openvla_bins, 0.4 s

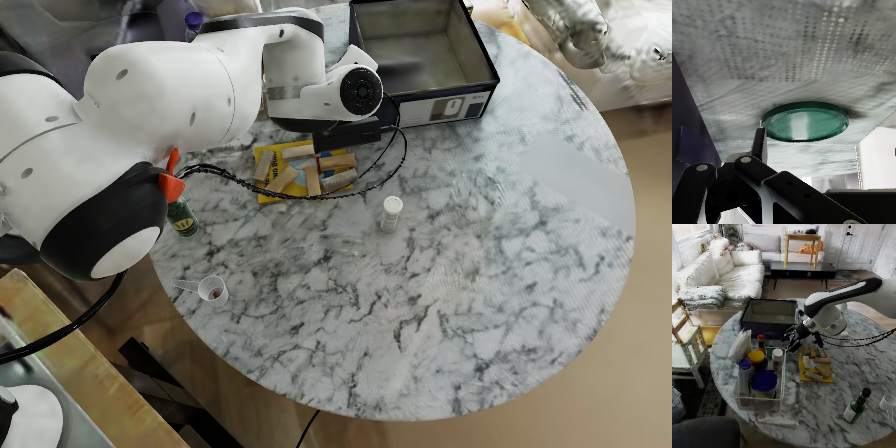R -32 -282 962, -20 -23 95, -96 21 -15, 88. Camera 774, 1 -46 -89

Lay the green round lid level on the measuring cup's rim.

128 128 129 128 129 127 254
